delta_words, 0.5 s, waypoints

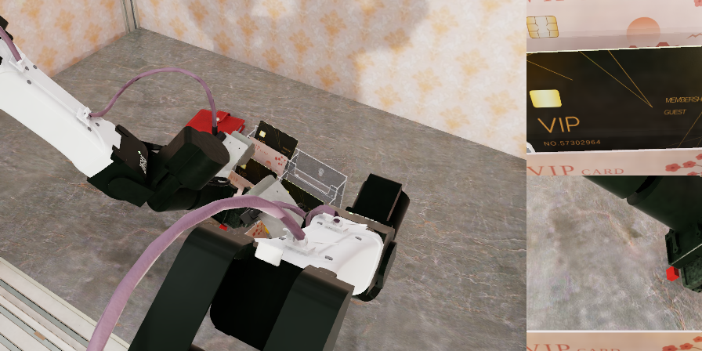R -16 526 432, -68 47 57, 64 0 76, 84. L -38 607 626, 56 56 61, 74 0 -68, 85. Camera 652, 0 68 74, 100 0 0

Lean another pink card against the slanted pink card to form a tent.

R right 0 close 3 L right 2 down 2 away 3 tipaway 0 open 8
